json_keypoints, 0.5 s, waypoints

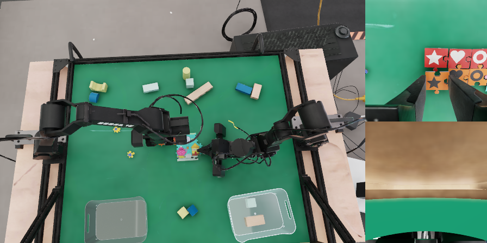R -25 -73 10, 10 90 -43, -99 12 0, 0. L 14 68 22, -1 -1 -100, 1 -100 1, 21. Camera -204 -12 971, 29 0 -96, -5 -100 -1
{"right": {"points": [-37.3, -181.1, 61.3, -14.8, -74.5, 9.9, -34.7, -72.2, 10.0]}, "left": {"points": [14.8, 68.9, 141.7, 14.3, 47.7, 21.8, 13.8, 88.8, 21.6]}}

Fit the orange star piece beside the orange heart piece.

{"right": {"points": [-37.2, -183.5, 58.3, -14.6, -78.1, 4.5, -34.5, -75.9, 4.3]}, "left": {"points": [13.8, 68.8, 135.0, 13.4, 51.9, 14.9, 12.7, 87.5, 15.2]}}
